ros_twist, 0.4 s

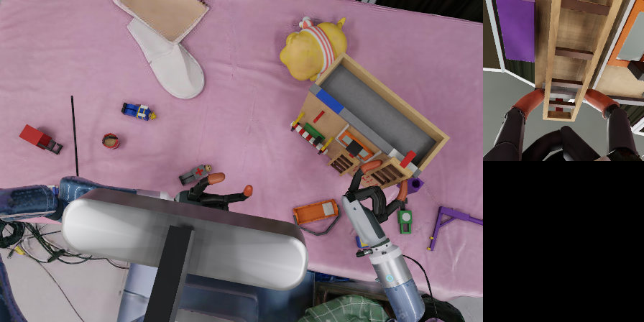R 414 -289 277, 86 -44 26, 48 86 -16, 46, tips 29 98 122, 23 136 141, 4 69 73, -14 77 67, -32 79 67. L 337 0 260, 54 -58 62, -9 -77 -64, 59, tips -17 84 129, -3 136 152, 7 71 81, 25 77 72, 45 80 77. Camera 228 -36 1111, 18 4 -98, 20 -98 0

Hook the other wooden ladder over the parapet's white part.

right_twist: {linear: {x: 0.005, y: -0.003, z: -0.013}, angular: {x: 0.00, y: 0.00, z: 0.00}}
right_gripper: {position: 0.000}
right_thumb: {thumb_x: 0.000, thumb_y: 0.000, thumb_z: 0.000}
right_index: {index_x: 0.000, index_y: 0.000, index_z: 0.000}
right_middle: {middle_x: 0.000, middle_y: 0.000, middle_z: 0.000}
right_ring: {ring_x: 0.000, ring_y: 0.000, ring_z: 0.000}
right_little: {little_x: 0.000, little_y: 0.000, little_z: 0.000}
left_twist: {linear: {x: 0.000, y: 0.000, z: 0.000}, angular: {x: 0.00, y: 0.00, z: 0.00}}
left_gripper: {position: 0.066}
left_thumb: {thumb_x: 0.000, thumb_y: 0.000, thumb_z: 0.000}
left_index: {index_x: 0.000, index_y: 0.000, index_z: 0.000}
left_middle: {middle_x: 0.000, middle_y: 0.000, middle_z: 0.000}
left_ring: {ring_x: 0.000, ring_y: 0.000, ring_z: 0.000}
left_little: {little_x: 0.000, little_y: 0.000, little_z: 0.000}
